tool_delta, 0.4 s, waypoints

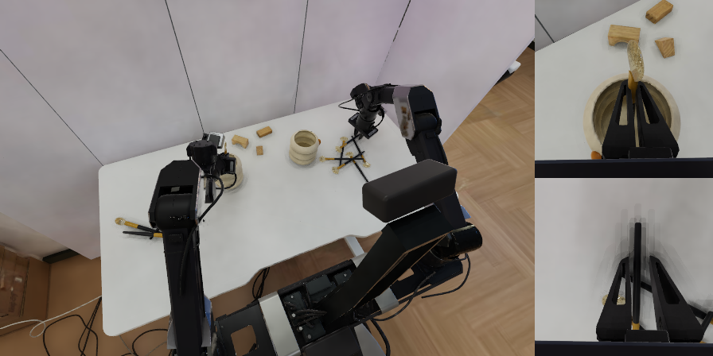R 369 786 731, 9 97 22, 62 12 -78, 20. L -136 676 541, 19 48 86, 98 0 -21, 7. Camera 802, 0 83 55, 100 0 0

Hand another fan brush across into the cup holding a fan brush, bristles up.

R499498504502499500480 L493501503500498500515
